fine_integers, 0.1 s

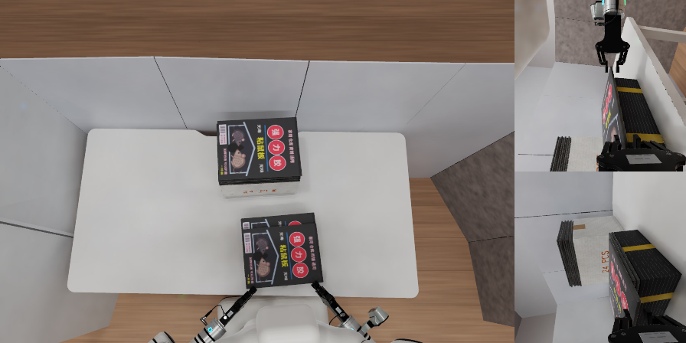R 142 -122 93, 77 63 -9, -12 0 -99, 25. L 130 81 92, 69 -72 -8, -12 -1 -99, 25. Camera 184 62 1372, 26 0 -97, -2 -100 0
14217,-12241,9278,-15093,7850,-6167,2529,12983,8052,9184,-8415,18367,-17649,2523

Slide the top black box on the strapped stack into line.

12397,-12254,9213,-15126,7879,-6138,2197,11167,7828,9175,-8451,18400,-17679,2256
